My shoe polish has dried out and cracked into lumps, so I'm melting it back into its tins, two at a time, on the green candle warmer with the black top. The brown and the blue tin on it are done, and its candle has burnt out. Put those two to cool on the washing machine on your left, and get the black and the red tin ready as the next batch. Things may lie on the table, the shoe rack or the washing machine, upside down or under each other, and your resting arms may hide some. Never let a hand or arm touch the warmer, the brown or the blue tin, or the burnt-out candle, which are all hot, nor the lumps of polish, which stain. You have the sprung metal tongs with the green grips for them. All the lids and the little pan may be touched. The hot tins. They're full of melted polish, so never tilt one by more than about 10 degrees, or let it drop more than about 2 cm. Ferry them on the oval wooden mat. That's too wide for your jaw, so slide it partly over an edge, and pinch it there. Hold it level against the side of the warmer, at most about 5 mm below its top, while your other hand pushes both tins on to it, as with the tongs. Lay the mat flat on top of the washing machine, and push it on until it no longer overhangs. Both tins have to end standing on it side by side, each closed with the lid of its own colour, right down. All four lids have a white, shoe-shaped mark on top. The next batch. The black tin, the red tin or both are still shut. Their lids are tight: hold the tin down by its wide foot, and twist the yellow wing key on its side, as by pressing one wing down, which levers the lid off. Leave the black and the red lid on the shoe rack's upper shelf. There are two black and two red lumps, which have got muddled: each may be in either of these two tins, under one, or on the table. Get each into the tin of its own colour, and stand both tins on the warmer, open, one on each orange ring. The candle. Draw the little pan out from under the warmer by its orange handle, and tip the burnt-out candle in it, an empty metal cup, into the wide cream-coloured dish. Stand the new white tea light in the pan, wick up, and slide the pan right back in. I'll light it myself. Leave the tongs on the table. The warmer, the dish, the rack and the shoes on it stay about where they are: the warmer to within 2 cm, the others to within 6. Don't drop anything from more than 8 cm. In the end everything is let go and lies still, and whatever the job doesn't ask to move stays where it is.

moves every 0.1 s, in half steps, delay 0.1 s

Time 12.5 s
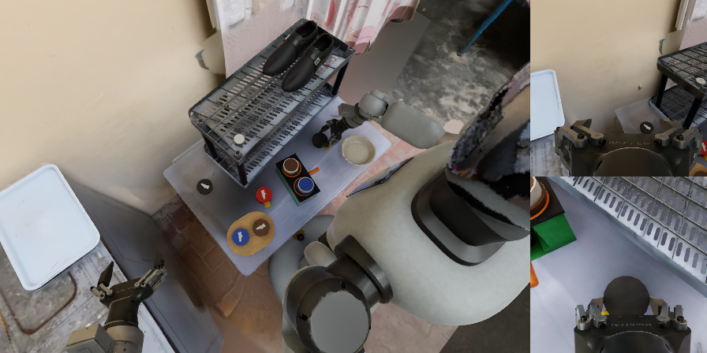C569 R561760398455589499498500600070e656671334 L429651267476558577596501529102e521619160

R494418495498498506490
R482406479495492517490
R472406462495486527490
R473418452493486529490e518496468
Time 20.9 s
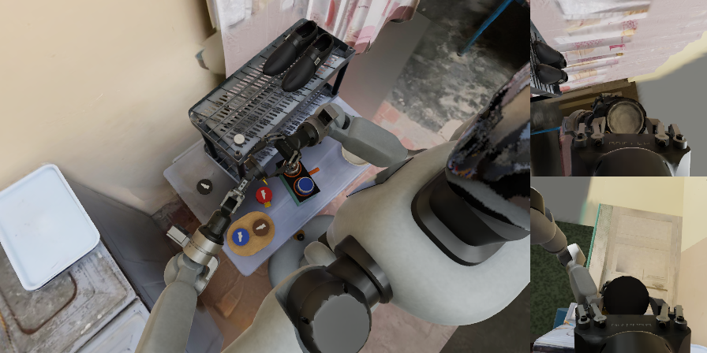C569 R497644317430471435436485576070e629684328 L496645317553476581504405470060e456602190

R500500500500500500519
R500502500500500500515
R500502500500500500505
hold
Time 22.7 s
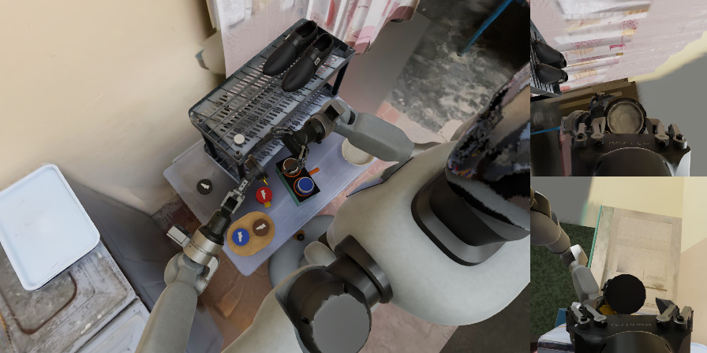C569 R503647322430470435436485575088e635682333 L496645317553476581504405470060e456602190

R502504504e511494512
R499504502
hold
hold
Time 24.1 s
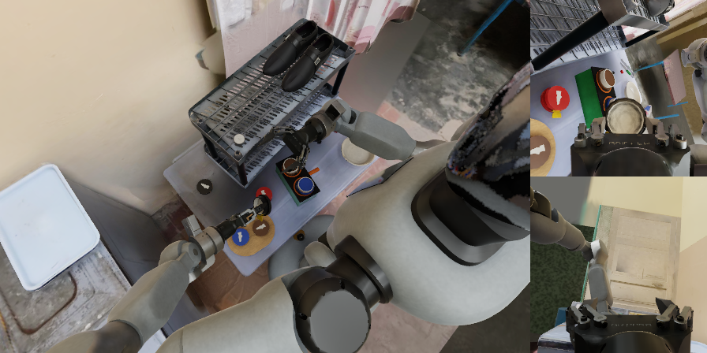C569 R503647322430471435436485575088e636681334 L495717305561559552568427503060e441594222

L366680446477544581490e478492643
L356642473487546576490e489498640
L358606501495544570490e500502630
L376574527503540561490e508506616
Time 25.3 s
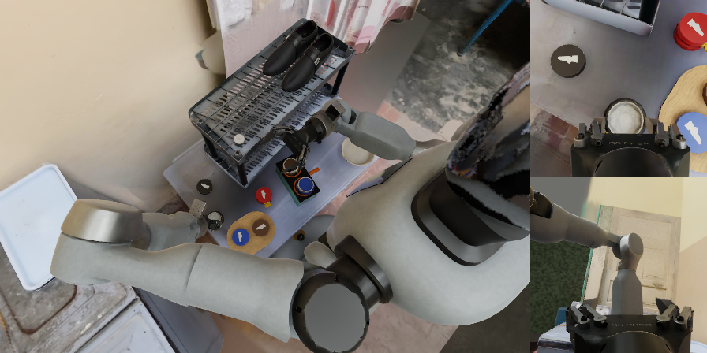C569 R503647322430471435436485575088e636681334 L453755306512595529593500462060e439594266

L496500499
L496500499
L496500499
L496500499
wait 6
L500506500
L500510500
L503512500
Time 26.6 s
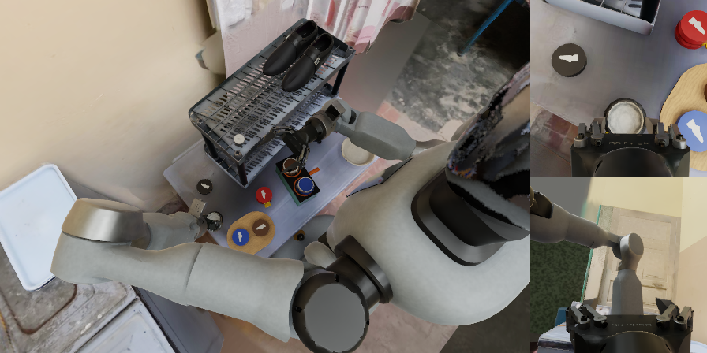C569 R503647322430471435436485575088e636681334 L452756306512595529592500462060e439594266

L502512501
L500508503
L499508502
L500510503
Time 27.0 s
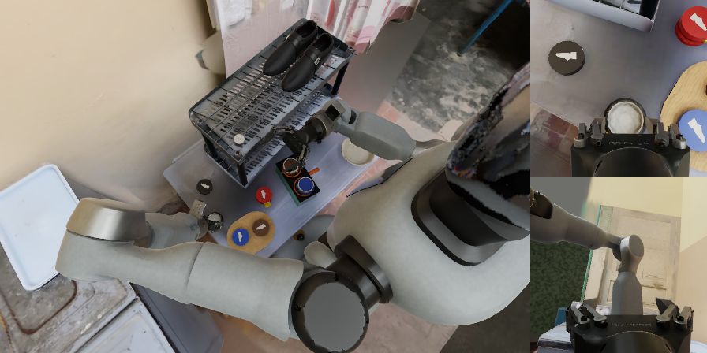C569 R503647322430471435436485575088e636681334 L452757306512595529592500462060e440596267

L502510501
L502510501e504506517
L502510501e505506518
L500512497
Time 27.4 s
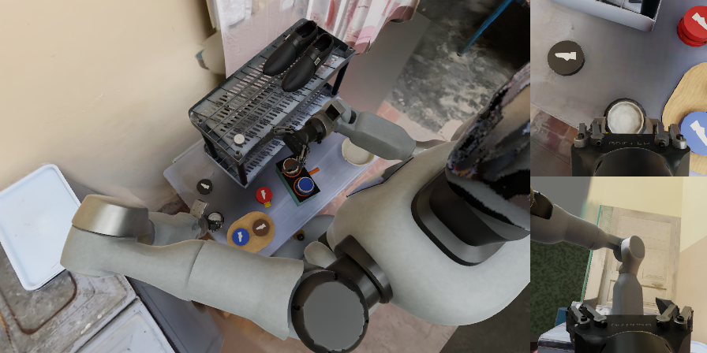C569 R503647322430471435436485575088e636681334 L453759307512595529592500462060e440597269

L498508496
L500506500
L500508500
L501510498
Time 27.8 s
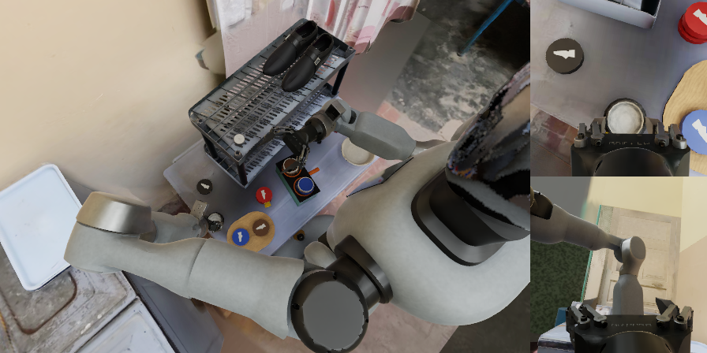C569 R503647322430471435436485575088e636681334 L452761306512595529592500462060e440598270

L500508500
L502504501
Le504500511
Le504500511
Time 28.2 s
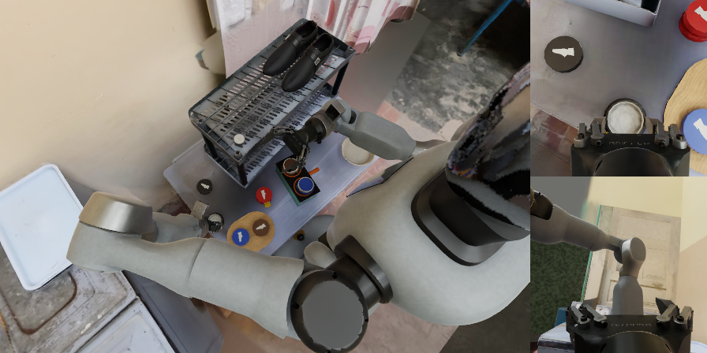C569 R503647322430471435436485575088e636681334 L452762306512595529592500462060e440599271

hold
hold
hold
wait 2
L500500500500500500514
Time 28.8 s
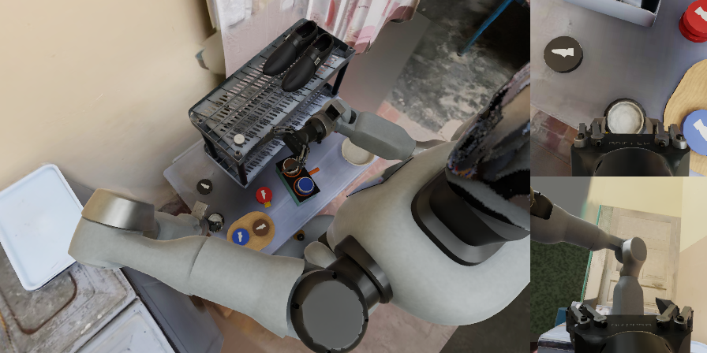C569 R503647322430471435436485575088e636681334 L452762306512595529592500462060e441599272

L500500500500500500513
L500500500500500500511
hold
hold
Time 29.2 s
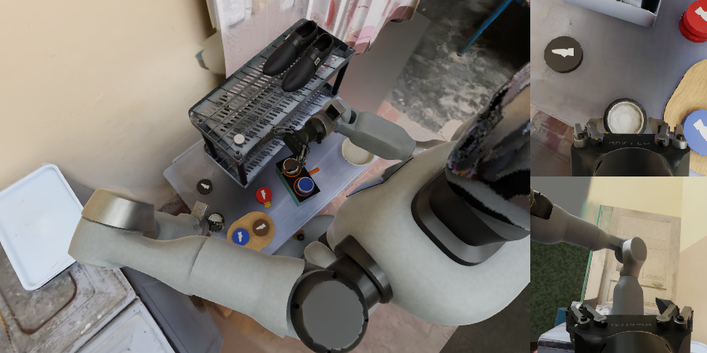C569 R503647322430471435436485575088e636681334 L452762306512595529592500462072e441599272

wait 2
L500490497
L498480493
L498474490500500500460
L498474487498500499460
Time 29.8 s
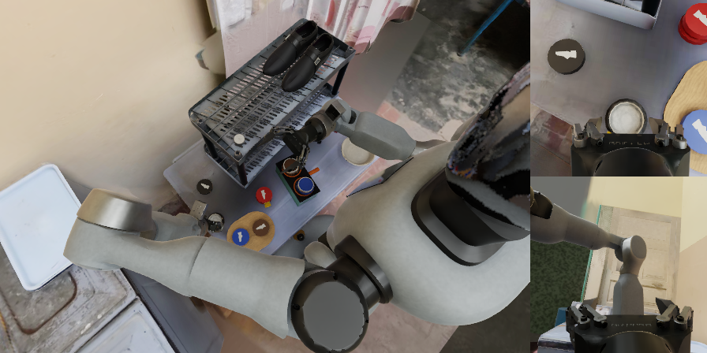C569 R503647322430471435436485575088e636681334 L452758306512595530592500462062e441596270

L499472489498500499460
L499472489500502500460
L502480489500502500469
L504480493501504498484
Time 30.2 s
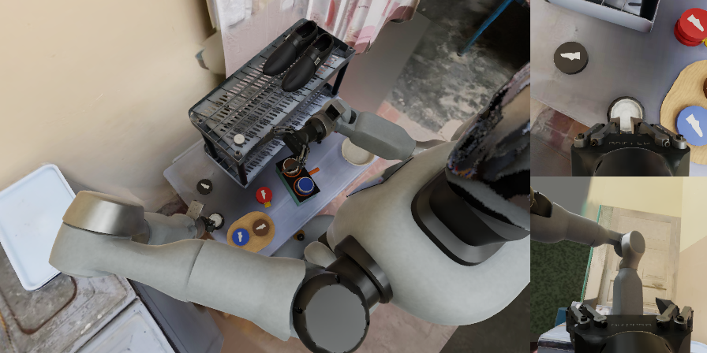C569 R503647322430471435436485575088e636681334 L451753304512595529592500461000e440591268

L503476497501506498500
L501484498
L503496497
L504502495
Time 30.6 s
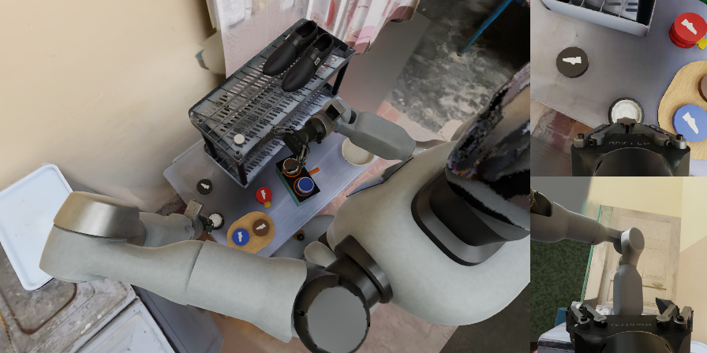C569 R503647322430471435436485575088e636681334 L451750304513595530591500459000e440588267

L504502495
L504500495
L503500497
L503500497
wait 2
R498508496501498498500e499500502
R489532485506496490500e495500506
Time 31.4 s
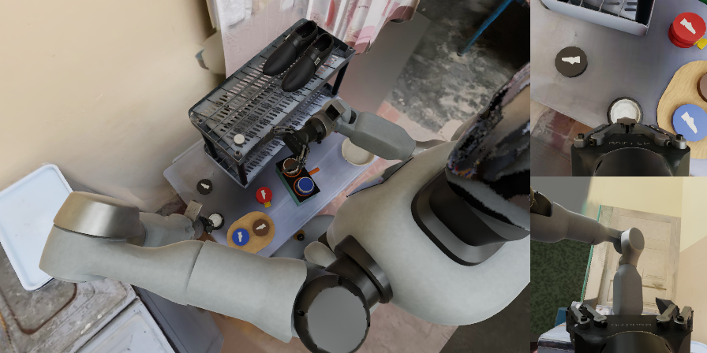C569 R503647322430471435436485575088e636681335 L451750304513595530591500459000e440588267

R477566472513492479500e487502512
R469594460518488473500e476502519
R466620454523486467500e469502523
R467646453530486460500e464502529
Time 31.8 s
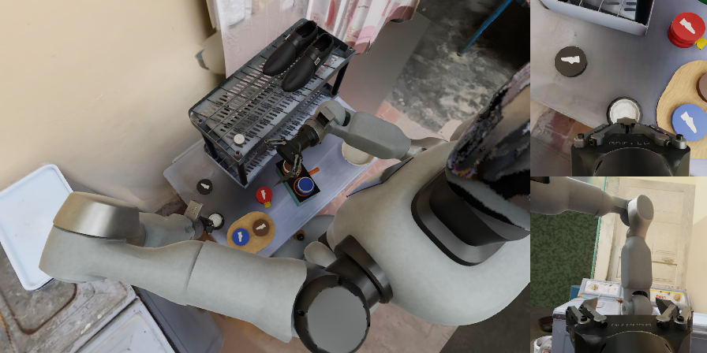C569 R497667315432494427428489569088e632681338 L451750304513595530591500459000e440588267

R475664459534486455500e460500531
R485676471537486452500e454498534
R496682489541486451500e451496537
R506680508546488450500e450494539
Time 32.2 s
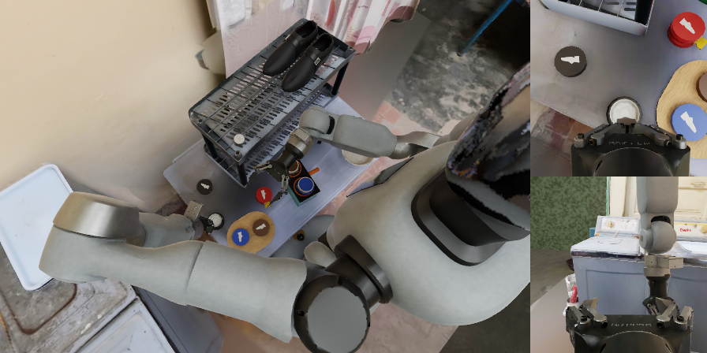C569 R494704310444537426420498559088e624681344 L451750304513595530591500459000e440588267

R513670530549492453500e450490539
R520656550550494458500e454488537
R526636565549496463500e457488534
R526616576546498466500e460488531
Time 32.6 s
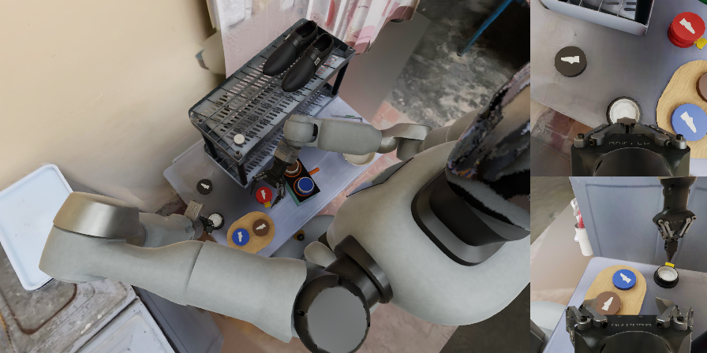C569 R499738320465576446418502557088e615679352 L451750304513595530591500459000e440588267

R522588575541500472500e463488526
R519566570535500478500e470490522
R513544554526500486500e478492516
R506522532515500492500e486494509
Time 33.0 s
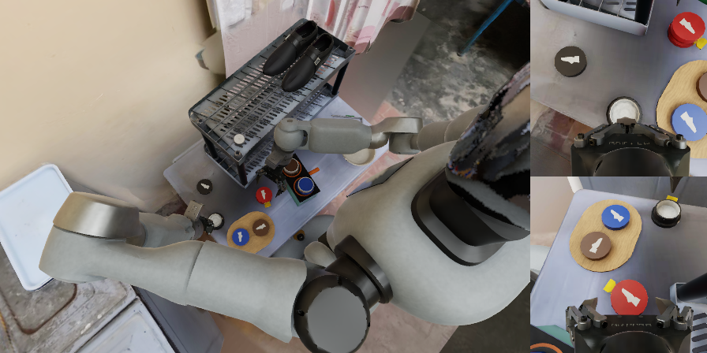C569 R503752334478591466418501557088e610677356 L451750304513595530591500459000e440588267

R501508511505500497500e493498505
hold
hold
hold
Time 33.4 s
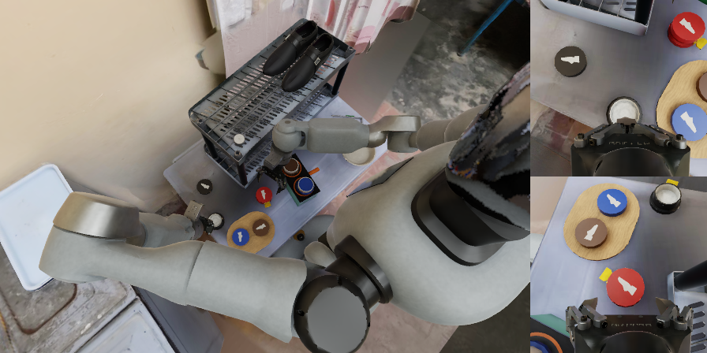C569 R503754337480593470418501557088e608676357 L451750304513595530591500459000e440588267

hold
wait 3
R500508497
R497516495
R495530488
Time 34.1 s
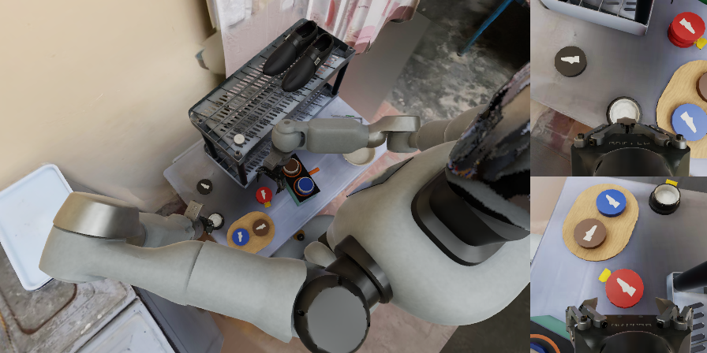C569 R502755337480593470418500558088e608676356 L451750304513595530591500459000e440588267

R496536483
R501528487
R501524493
R498522493e495498503
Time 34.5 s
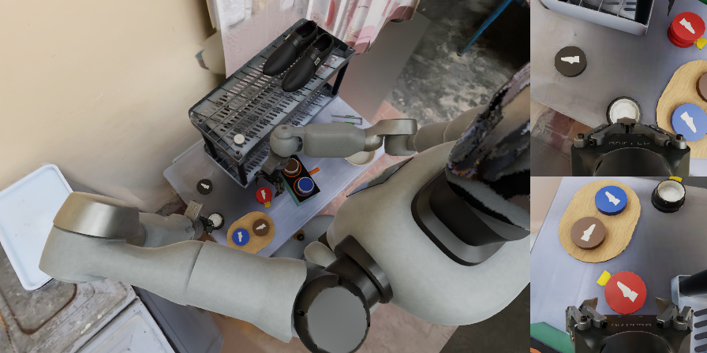C569 R501760335479593470418500557088e606677355 L451750304513595530591500459000e440588267

R501522490e495498503
R501518496
R498512499
R498512496
